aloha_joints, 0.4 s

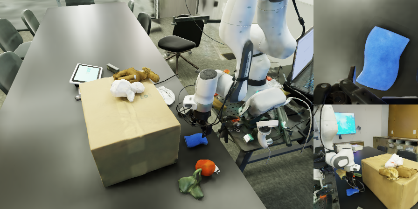R joints 17 21 5 -153 -2 176 10, 365 151 75, 0 -1 -100, -24 97 -1, 85. Camera 735 798 845, -17 -75 -64, -97 23 0
[0.305, 0.371, 0.082, -2.666, -0.043, 3.065, 0.175, 0.96]

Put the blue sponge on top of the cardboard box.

[0.308, 0.397, 0.080, -2.643, -0.021, 3.069, 0.147, 0.96]
